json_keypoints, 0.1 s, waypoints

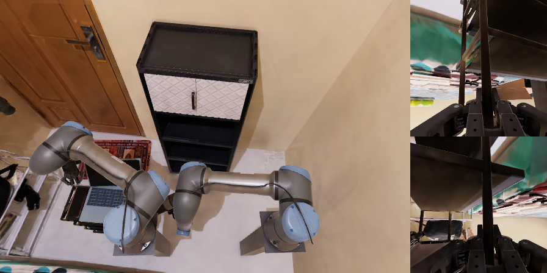R 148 379 493, -27 86 -43, -96 -29 0, 16. L 310 780 512, -78 -27 -57, 33 -94 0, 15. Camera -137 40 1870, 51 -3 -86, -2 -100 2
{"right": {"points": [179.6, 275.6, 543.7, 164.6, 384.6, 492.5, 130.7, 374.2, 492.6]}, "left": {"points": [403.4, 812.1, 580.0, 315.9, 763.0, 511.8, 304.3, 796.4, 511.7]}}

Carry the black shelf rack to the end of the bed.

{"right": {"points": [168.3, 286.2, 536.2, 148.1, 393.8, 486.0, 128.4, 388.2, 486.0]}, "left": {"points": [402.4, 819.7, 572.3, 311.6, 779.9, 503.9, 305.4, 799.0, 504.0]}}
